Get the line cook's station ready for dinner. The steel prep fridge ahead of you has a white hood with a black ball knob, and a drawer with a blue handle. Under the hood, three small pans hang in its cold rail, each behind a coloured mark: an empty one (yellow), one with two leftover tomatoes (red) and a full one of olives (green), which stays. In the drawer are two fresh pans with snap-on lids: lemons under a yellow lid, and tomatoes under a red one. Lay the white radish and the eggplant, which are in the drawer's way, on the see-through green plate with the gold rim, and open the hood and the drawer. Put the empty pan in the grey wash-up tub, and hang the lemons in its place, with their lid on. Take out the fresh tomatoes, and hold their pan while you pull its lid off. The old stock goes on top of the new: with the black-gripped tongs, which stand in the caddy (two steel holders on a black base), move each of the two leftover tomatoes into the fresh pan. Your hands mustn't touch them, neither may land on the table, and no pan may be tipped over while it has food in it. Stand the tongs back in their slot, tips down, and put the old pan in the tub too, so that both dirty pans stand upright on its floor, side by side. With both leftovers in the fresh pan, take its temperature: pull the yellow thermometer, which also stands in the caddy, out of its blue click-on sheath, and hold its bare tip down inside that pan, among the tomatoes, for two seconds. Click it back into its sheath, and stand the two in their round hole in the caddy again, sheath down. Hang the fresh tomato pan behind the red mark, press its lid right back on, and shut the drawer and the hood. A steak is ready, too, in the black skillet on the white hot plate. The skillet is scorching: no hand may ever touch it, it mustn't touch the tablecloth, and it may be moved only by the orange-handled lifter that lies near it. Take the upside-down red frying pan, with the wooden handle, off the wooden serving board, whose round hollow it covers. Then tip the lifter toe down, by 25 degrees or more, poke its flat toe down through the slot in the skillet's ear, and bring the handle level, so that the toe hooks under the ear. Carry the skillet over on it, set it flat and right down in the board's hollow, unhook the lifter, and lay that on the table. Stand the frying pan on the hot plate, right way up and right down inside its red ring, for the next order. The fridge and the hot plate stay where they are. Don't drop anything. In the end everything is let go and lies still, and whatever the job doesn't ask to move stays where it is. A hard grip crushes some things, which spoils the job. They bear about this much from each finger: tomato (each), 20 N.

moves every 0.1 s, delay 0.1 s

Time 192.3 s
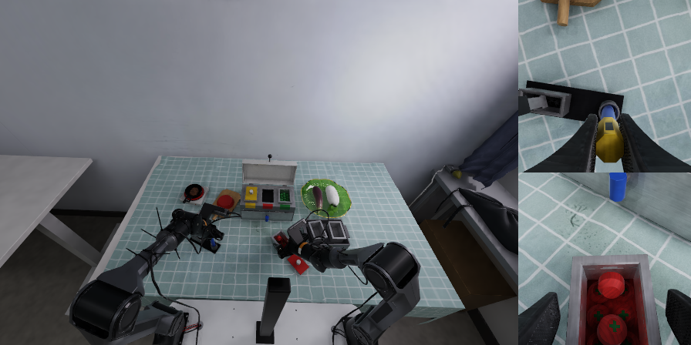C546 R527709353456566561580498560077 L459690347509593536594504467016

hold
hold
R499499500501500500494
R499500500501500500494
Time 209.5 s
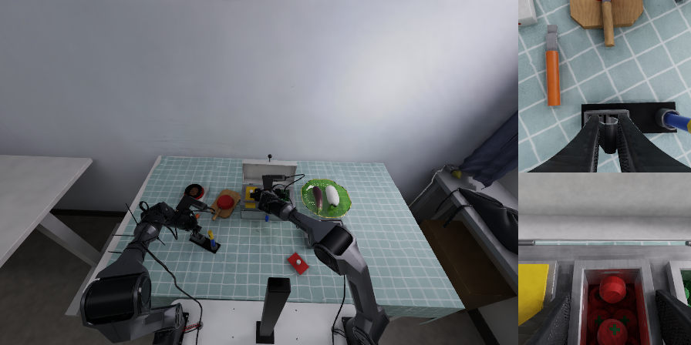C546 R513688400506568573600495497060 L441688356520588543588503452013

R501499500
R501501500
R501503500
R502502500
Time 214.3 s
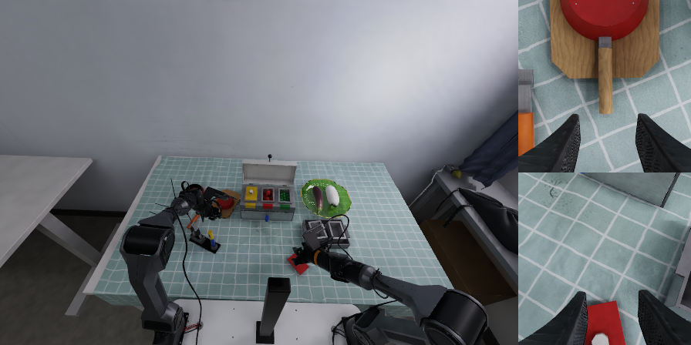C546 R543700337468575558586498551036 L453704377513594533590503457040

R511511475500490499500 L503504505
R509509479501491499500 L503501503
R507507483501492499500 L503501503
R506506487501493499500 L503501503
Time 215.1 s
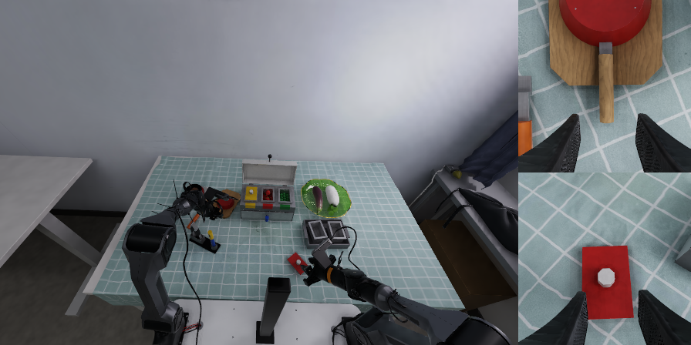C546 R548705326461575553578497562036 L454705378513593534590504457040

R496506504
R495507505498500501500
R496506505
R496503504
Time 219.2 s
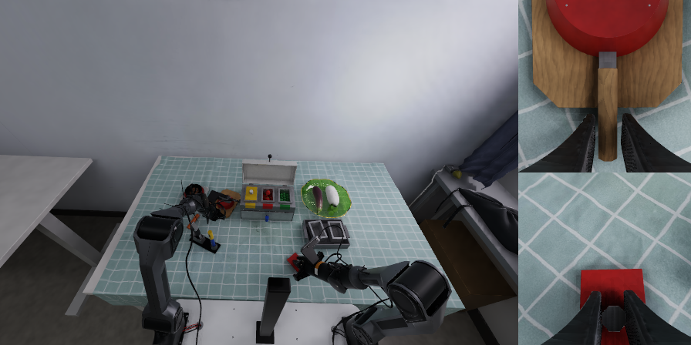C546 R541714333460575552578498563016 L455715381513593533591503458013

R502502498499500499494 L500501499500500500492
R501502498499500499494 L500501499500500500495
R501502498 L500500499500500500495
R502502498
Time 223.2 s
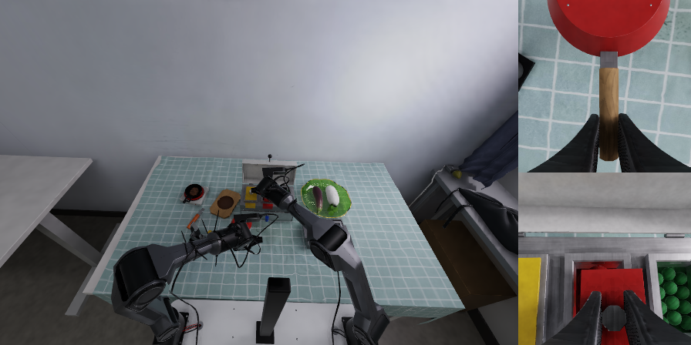C546 R515683397513581558599487497016 L492697338494594533600503509013

R493492507505498503490 L520530509503494500490
R494492507505499503490 L520528508503494500490
R494492507505499503490 L519525509502494500490
R495493505504499502490 L517518509502496499490
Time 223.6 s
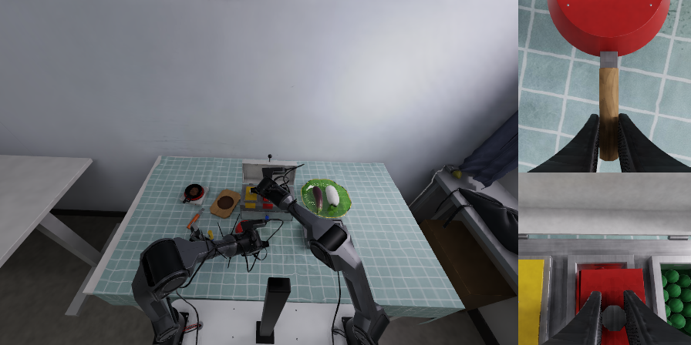C546 R514682398511580560599488497016 L497708338490594532599505516013

R497495503 L512510508503498499490
R499496502 L508506507503500499490
R500497501 L505507507
R500498500 L504509506
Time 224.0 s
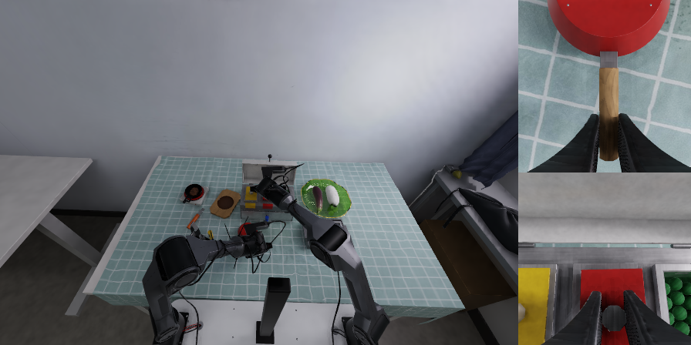C546 R514682399510578561599489497016 L500711339491594533598503518013

R500498500 L502511505
R500498500 L501511504
L501508504
R500498500 L501507504
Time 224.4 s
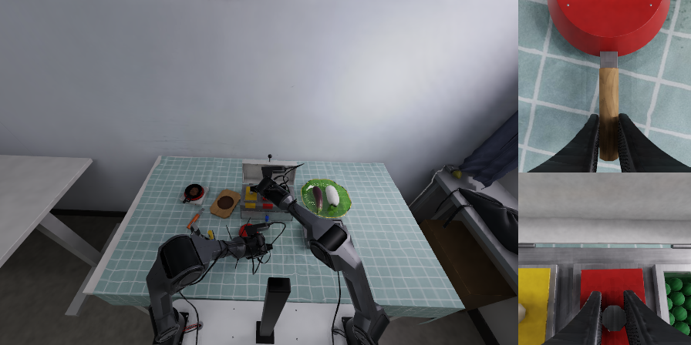C546 R514682399510578561599489497016 L500715339491594533598503518013

L501508504
L501507504
L501506503
L501504503
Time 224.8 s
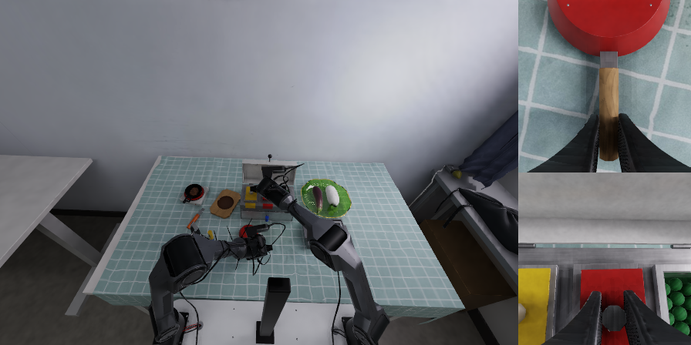C546 R514682399510578561599489497016 L500717339491594533598503518013

L500503503
L500502503
L501501503
L501500504
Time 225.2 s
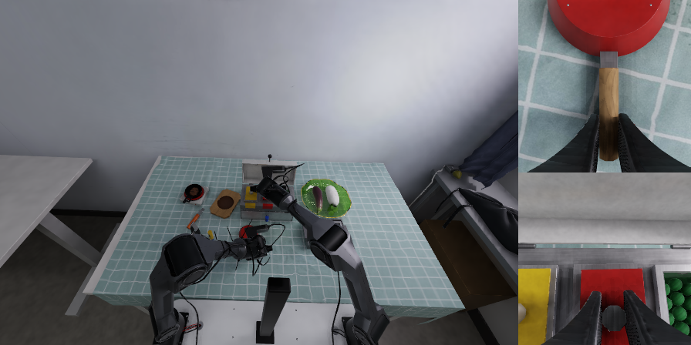C546 R514681399510578561599489497016 L500717339491594533598503518013

L501501504
L501500503
L501499503
L502499502
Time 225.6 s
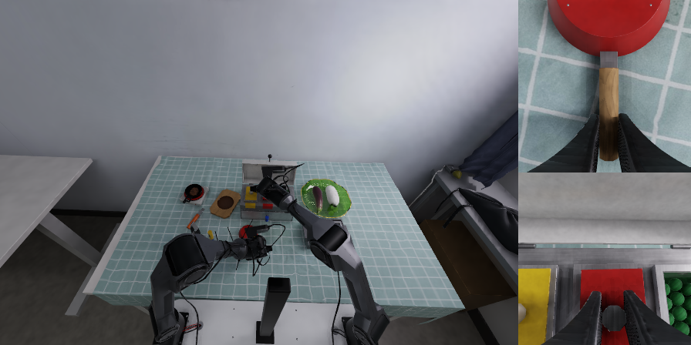C546 R514681399510578561599489497016 L500718340491594534598504517013

L502499502
L502499501
hold
hold
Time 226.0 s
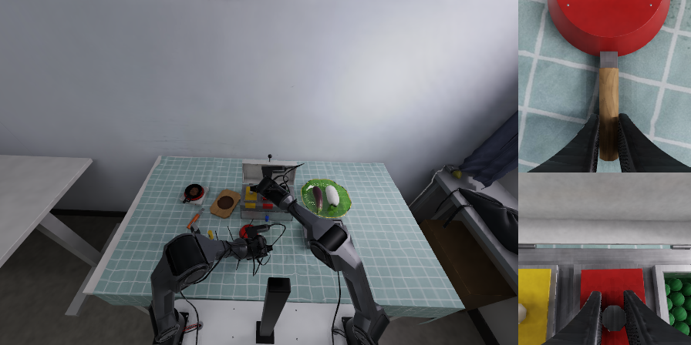C546 R514681399510578561599489497016 L500717340491593534598503517013

hold
hold
L500500500500499500524
L500500500500500500524
L499500500500500500517
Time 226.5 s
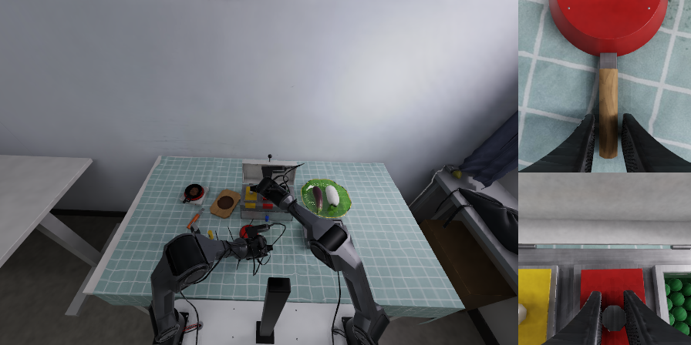C546 R514681399510578561599489497016 L501717340491593535598503518034

hold
hold
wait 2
R500502501 L500486494
R500504501 L501472489
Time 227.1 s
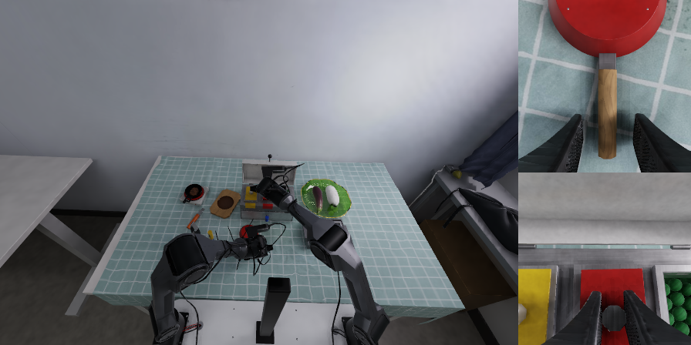C546 R514681399510578561599489497016 L501717340492593535598502518036

R500505501 L502470489
R500507502500501500490 L496465494504503497500
R500509502 L489462500508506494500
R499509502 L488469501508506494500
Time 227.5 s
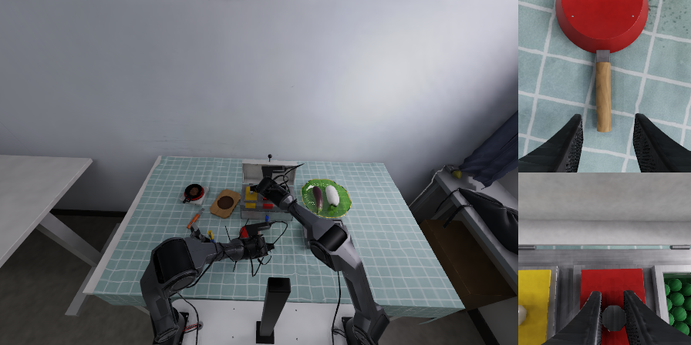C546 R514681399510578562599490496016 L500706338496592539599498515036

R497511502 L486469505511507493500
R496512502499498499490 L484466509513507492500
R495512502 L486471509512506493500
R495513503 L483471513513505493500
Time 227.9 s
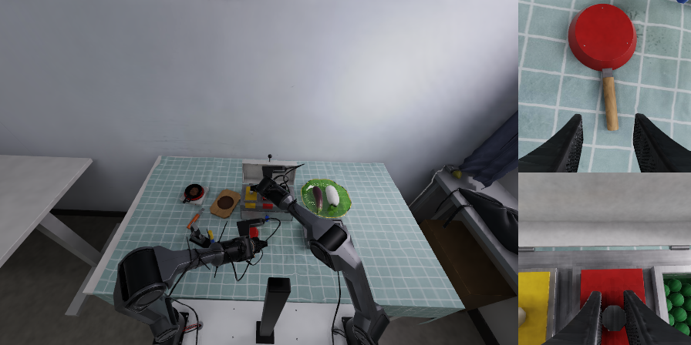C546 R514682400511578562599490496016 L496695340507586550599489507036

R494513504 L478471516514504493500
R494512504 L476471517514503493500
R497514502500499502490 L473474521513501495500
R499515500501499505490 L471478523513499497500
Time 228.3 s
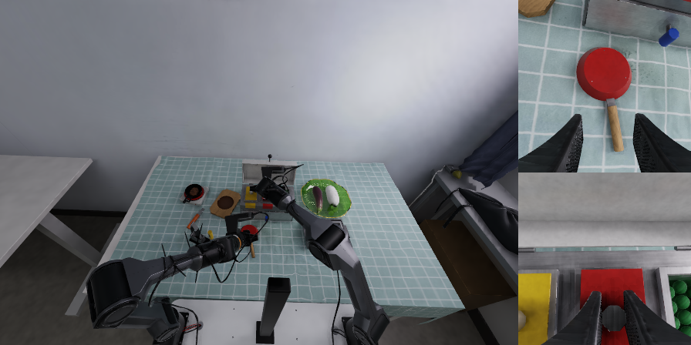C546 R513683400510578562599490496016 L489687345515578561598480501036

R501517498502499507490 L469479525513498497500
R501513498502499505490 L477485518509499498500
R502516498499500503490 L477487519508498499500
R502519497 L474488522508497500500
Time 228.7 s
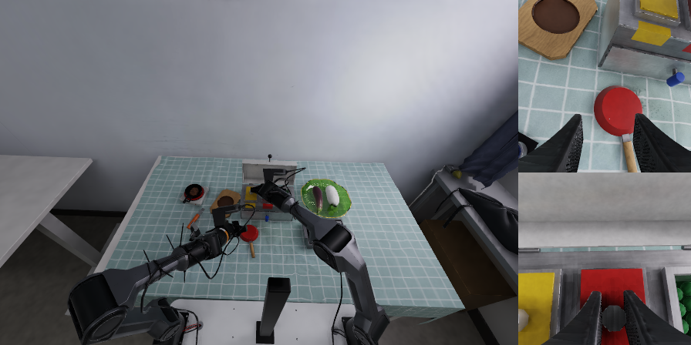C546 R513684400505575565600496497016 L480682353515570570597478502036

R502522496496501499490 L468486526509496500500
R502522496496501499490 L476489519507497500500
R503524495495501498490 L476488519507498501500
R503527494494501498490 L473488521507497502500
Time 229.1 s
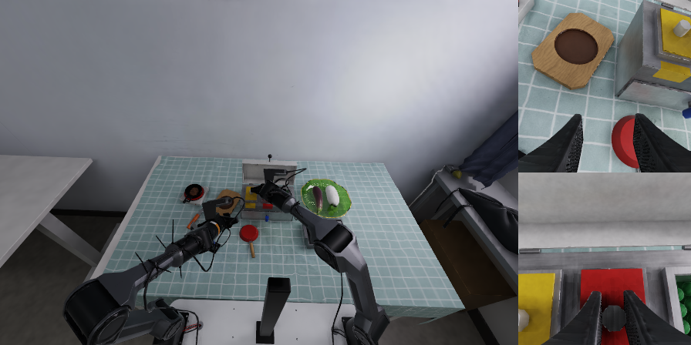C546 R513684400504575566600497497016 L472679361511565575597478504036

R504530494494501498490 L468486525508496502500
R504530494494501497490 L476489519506498502500
R504529494494501497490 L477488520506498502500
R504529494494501497490 L474487524506498503500
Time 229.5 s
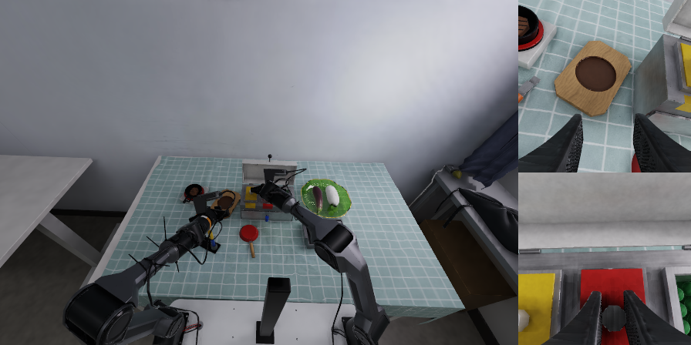C546 R513684400504575566600497497016 L462676368507560580598479507036

R504529494494501497490 L469486528507498503500
R504529494494501497490 L477489522505499503500
R504528494494501497490 L477489522505500504500
R504528494494501497490 L474489524505500505500
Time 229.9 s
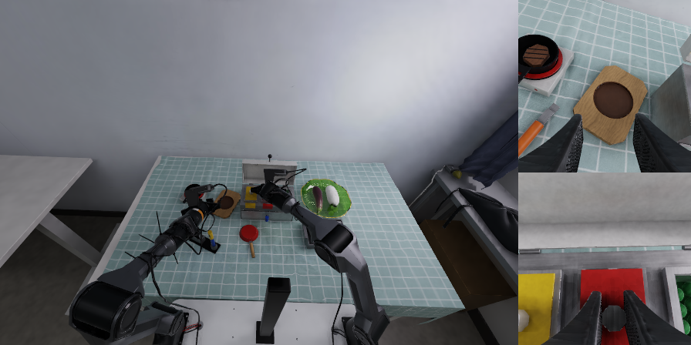C546 R513684400504575566600497497016 L454673376503555583598483508036

R504528494494501497490 L468488528505500505500
R504528494494501497490 L476491521504500503500
R502520496496500498490 L477501519501503505500
R500512499498500499490 L475511520501505507500
